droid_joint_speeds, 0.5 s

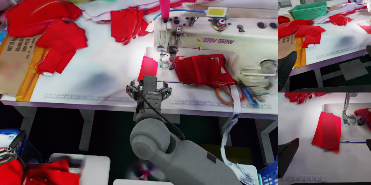R joints -19 68 -30 97 74 -23 67, 658 -22 63, 87 1 -50, 0 -100 -1, 99. L joints 97 -63 -71 -133 -38 31 26, 426 342 176, 94 -23 -26, -25 -97 -2, 100. Camera 196 -16 761, 51 3 -86, 6 -100 0

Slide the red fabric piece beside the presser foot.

done
